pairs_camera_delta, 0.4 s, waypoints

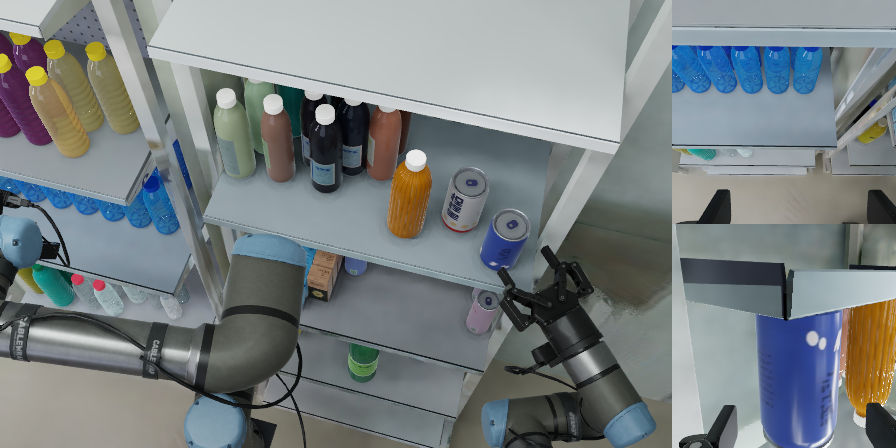R 312 58 1130, -46 -82 35, -89 40 -23, 84. L -556 35 1249, 14 3 99, 97 21 -14, 88. Camera 1505, 0 -51 -86

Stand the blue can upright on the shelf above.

R: position x=+13 y=+19 z=-18 rotation rx=-3.3 ry=+1.4 rz=-0.9 grip=+1 | L: position x=+0 y=+0 z=+0
